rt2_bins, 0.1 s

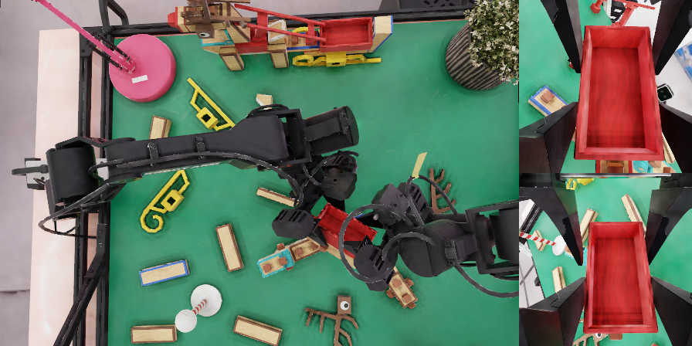R -54 -90 156, -6 72 -70, 65 -50 -57, 52. L -45 -51 136, -76 -40 -51, -65 49 58, 64. Camera 13 -20 822, 5 13 -99, 0 -99 -13

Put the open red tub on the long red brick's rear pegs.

0 128 128 128 128 128 128 134 134 132 132 128 128 128 45
